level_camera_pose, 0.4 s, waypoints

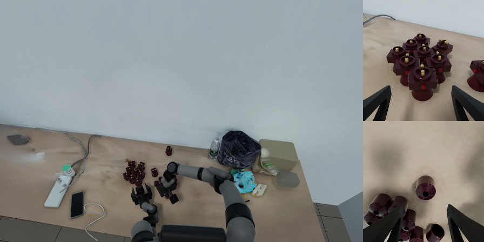R -74 1171 467, 1 100 0, -85 1 -53, 52. L -245 1163 496, -40 21 89, 91 0 41, 71. Camera 1240, 1 74 67, 100 -1 0
R482793367501600500415501447052 L439791374460521589591500541071

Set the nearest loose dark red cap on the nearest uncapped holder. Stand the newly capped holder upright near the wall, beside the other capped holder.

R482801366501600500416501446051 L435799381459521589591500541072
